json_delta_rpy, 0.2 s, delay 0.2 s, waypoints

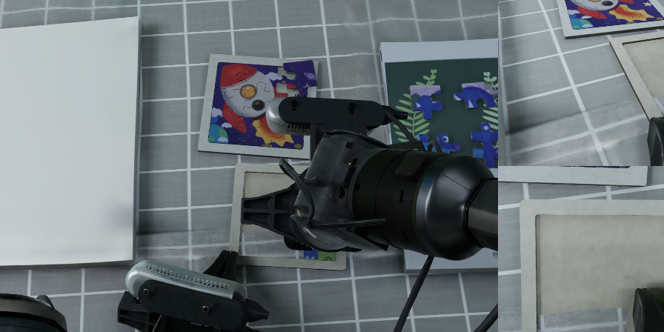R 251 -34 19, 28 0 -96, -5 -100 -1, 14. L 210 50 14, 88 -23 -42, -26 -97 -1, 0. Camera -25 19 711, 43 2 -90, 1 -100 -2

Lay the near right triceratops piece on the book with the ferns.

{"right": {"position": {"x": -0.8, "y": -1.7, "z": -3.9}, "rotation": {"roll": -0.1, "pitch": 0.1, "yaw": -0.2}, "grip": 0.01}, "left": {"position": {"x": -0.9, "y": -0.5, "z": -0.1}, "rotation": {"roll": -0.4, "pitch": 0.4, "yaw": 0.4}}}
